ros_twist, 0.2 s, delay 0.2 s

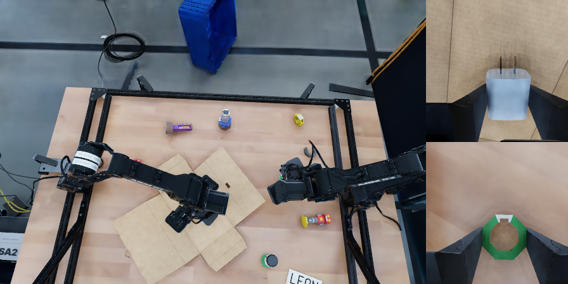R 45 -235 40, 40 22 -89, 49 -87 0, 44. L -60 71 31, 0 0 -100, -80 60 0, 39. Camera -224 7 992, 38 1 -92, 5 -100 1

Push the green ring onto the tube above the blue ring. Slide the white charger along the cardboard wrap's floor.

right_twist: {linear: {x: 0.098, y: 0.101, z: 0.039}, angular: {x: 0.08, y: -0.09, z: 0.43}}
right_gripper: {position: 0.000}
left_twist: {linear: {x: 0.044, y: -0.058, z: -0.009}, angular: {x: -0.02, y: 0.03, z: -0.35}}
left_gripper: {position: 0.000}
